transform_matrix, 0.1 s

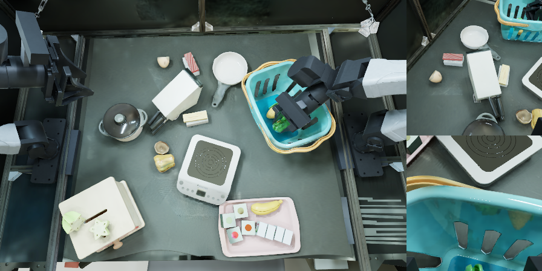R 52 -225 52, -37 56 -74, 83 56 1, 31. L 96 272 252, 35 -72 -60, -90 -43 0, 47. Camera -184 0 768, 28 1 -96, -2 -100 -1
right matrix: -0.421 0.829 -0.369 0.052 0.610 0.560 0.561 -0.225 0.671 0.010 -0.741 0.052; gripper: 0.031
left matrix: 0.261 -0.901 0.346 0.096 -0.544 -0.433 -0.719 0.272 0.798 -0.001 -0.603 0.252; gripper: 0.047

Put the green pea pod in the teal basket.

right matrix: -0.413 0.831 -0.373 0.050 0.619 0.557 0.554 -0.227 0.668 -0.002 -0.744 0.047; gripper: 0.020
left matrix: 0.260 -0.901 0.346 0.096 -0.545 -0.433 -0.718 0.272 0.797 -0.002 -0.604 0.252
